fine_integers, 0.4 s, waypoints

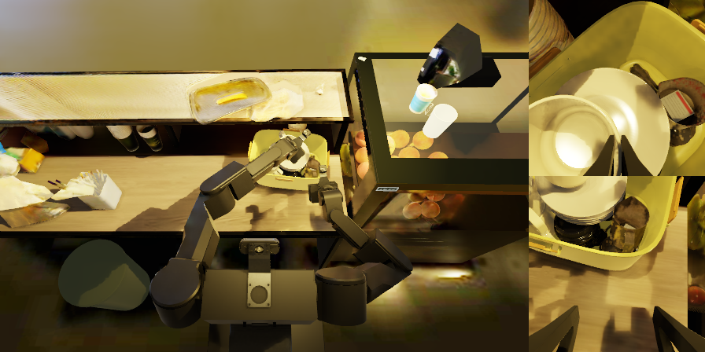R 447 -216 192, 64 9 -76, 14 -99 0, 59. L 633 -135 181, 51 -33 -80, -72 -66 -18, 5. Camera -122 -27 1280, 50 2 -87, 1 -100 -2
44697,-21551,19250,-28956,-2124,-10687,5879,63297,-13499,18111,26183,-12479,9650,537

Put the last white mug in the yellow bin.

44692,-21553,19243,-28958,-2126,-10685,6004,62021,-15395,17814,26001,-12696,9343,2660
